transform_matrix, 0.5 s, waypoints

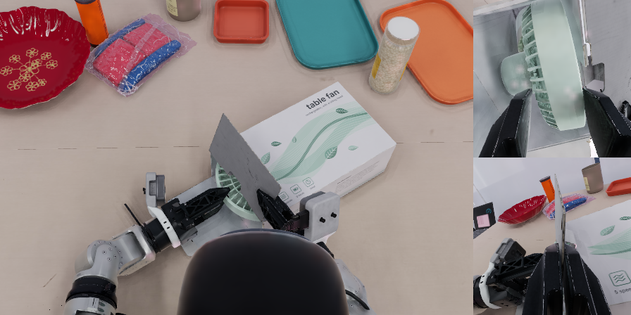R 303 -12 128, 81 58 -1, 54 -76 -35, 2. L 335 49 58, 57 -82 6, -23 -9 97, 40. Camera -60 14 815, 52 2 -85, 5 -100 1
right matrix: 0.211 0.543 0.813 0.303 -0.276 -0.764 0.583 -0.012 0.938 -0.347 -0.011 0.128; gripper: 0.002
left matrix: 0.787 -0.225 0.574 0.335 0.570 -0.088 -0.817 0.049 0.234 0.970 0.059 0.058; gripper: 0.040

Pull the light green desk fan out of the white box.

right matrix: 0.214 0.547 0.809 0.302 -0.278 -0.760 0.587 -0.010 0.936 -0.351 -0.010 0.128; gripper: 0.000
left matrix: 0.787 -0.237 0.570 0.303 0.564 -0.100 -0.820 0.094 0.251 0.966 0.055 0.060; gripper: 0.000
